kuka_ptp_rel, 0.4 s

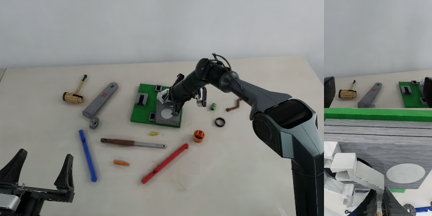R joints 23 133 -103 33 50 105, 454 -17 78, 14 51 -85, -98 21 -4, 7. L joints -3 1 0 2 2 -2, 184 271 267, 99 -16 5, -15 -99 -3, 100. Camera -2 27 714, 56 -3 -83, -5 -100 0

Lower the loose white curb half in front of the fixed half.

R: PTP_REL {A1 -0.81, A2 0.75, A3 -1.53, A4 -0.19, A5 0.80, A6 0.24}
R: GRIP(0.0)
